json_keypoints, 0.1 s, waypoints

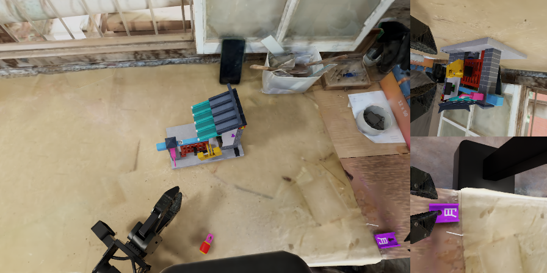R 107 -527 46, -4 49 -87, 100 5 -1, 20. L 282 78 81, 79 -61 -10, 17 5 98, 45. Camera 164 16 718, 40 -3 -91, -7 -100 0
{"right": {"points": [111.6, -586.2, 150.6, 87.2, -528.1, 46.6, 126.8, -525.9, 46.1]}, "left": {"points": [187.7, 150.9, 93.3, 287.4, 79.3, 113.4, 276.6, 76.0, 49.0]}}

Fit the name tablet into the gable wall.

{"right": {"points": [109.7, -569.1, 127.6, 85.1, -511.1, 23.5, 124.4, -508.7, 23.0]}, "left": {"points": [188.0, 151.1, 93.7, 287.4, 79.1, 113.9, 276.5, 75.7, 49.3]}}
